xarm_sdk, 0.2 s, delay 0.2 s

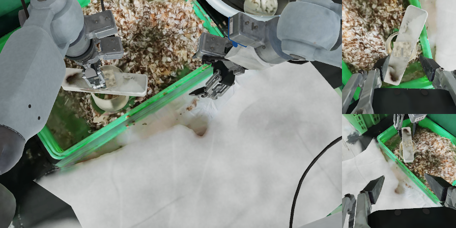R 453 -102 285, 24 53 -82, 91 -42 0, 81. L 571 77 159, -2 -14 -99, -100 8 1, 60. Camera 115 65 1218, 28 -10 -95, -33 -94 0
right.set_servo_cartesian([453.0, -102.0, 284.7, -179.9, -35.4, 65.2])
right.set_gripper_position(682)
left.set_servo_cartesian([571.3, 76.7, 158.6, 179.7, -8.0, -94.7])
left.set_gripper_position(505)

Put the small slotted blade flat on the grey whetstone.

right.set_servo_cartesian([452.9, -102.0, 284.5, -179.9, -35.3, 65.2])
right.set_gripper_position(683)
left.set_servo_cartesian([572.4, 81.3, 213.1, 179.7, -8.3, -95.3])
left.set_gripper_position(523)
